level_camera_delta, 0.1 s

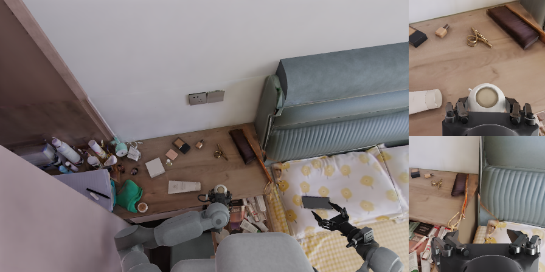R 497 1162 244, -34 59 73, 91 1 42, 89. L 69 1281 353, 9 79 61, 99 0 -14, 65. Camera 1361, -1 89 46, 100 1 0

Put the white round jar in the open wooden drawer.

L522501475500511500493
